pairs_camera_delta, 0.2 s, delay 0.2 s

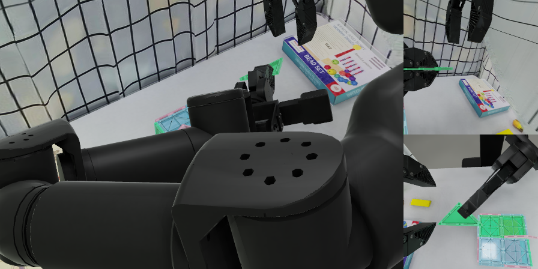R 161 -181 927, 19 82 54, -53 -37 76, 65. L 122 -113 945, 25 -48 84, 28 87 42, 6. Camera 872, 0 -64 -77

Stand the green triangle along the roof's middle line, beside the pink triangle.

R: position x=+58 y=-9 z=+16 rotation rx=+0.4 ry=+0.2 rz=+0.1 grip=+1 | L: position x=-24 y=+4 z=+8 rotation rx=-10.7 ry=+5.4 rz=-4.9 grip=-6
